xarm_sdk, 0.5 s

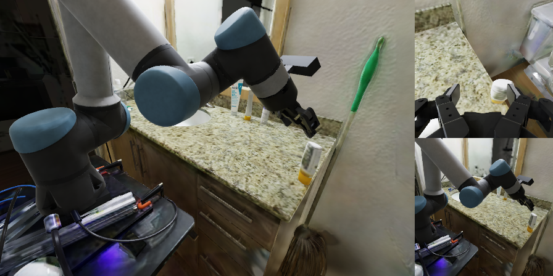R 445 -402 158, 63 -33 -71, -46 -89 0, 68. Camera -20 -508 328, 66 60 -45, 68 -73 2
arm.set_servo_cartesian([445.5, -401.6, 157.9, 179.7, -45.0, -27.0])
arm.set_gripper_position(677)

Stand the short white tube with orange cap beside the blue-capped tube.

arm.set_servo_cartesian([397.1, -414.1, 156.8, 179.6, -45.2, -31.7])
arm.set_gripper_position(680)
